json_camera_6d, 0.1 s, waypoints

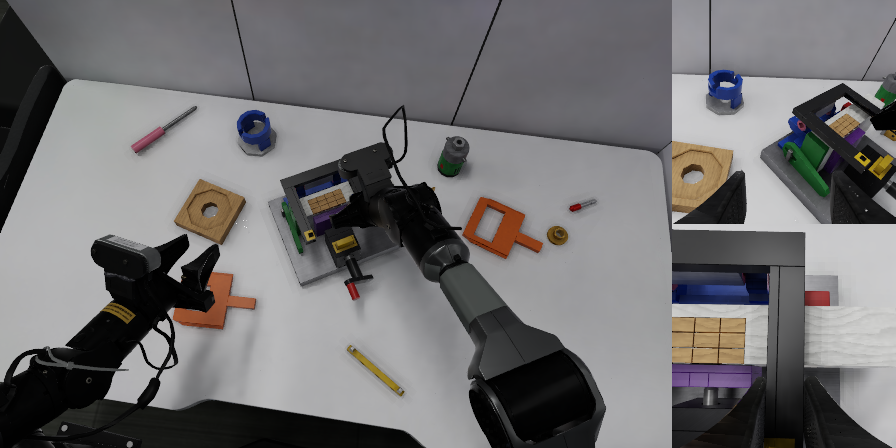R 47 -35 838, -20 -9 98, 93 -34 15, 18. L -189 35 695, 42 -58 70, 91 26 -33, 44. Camera 870, 0 -38 -92
{"right": {"position": [0.047, -0.035, 0.838], "rotation": [-0.320, -0.935, -0.153, 0.927, -0.342, 0.155], "gripper": 0.018}, "left": {"position": [-0.189, 0.035, 0.695], "rotation": [-0.013, -0.773, -0.634, 0.907, 0.258, -0.332], "gripper": 0.044}}

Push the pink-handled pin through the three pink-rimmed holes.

{"right": {"position": [0.048, -0.032, 0.844], "rotation": [-0.320, -0.933, -0.164, 0.925, -0.346, 0.159], "gripper": 0.000}, "left": {"position": [-0.189, 0.034, 0.695], "rotation": [-0.011, -0.775, -0.632, 0.908, 0.257, -0.331], "gripper": 0.043}}
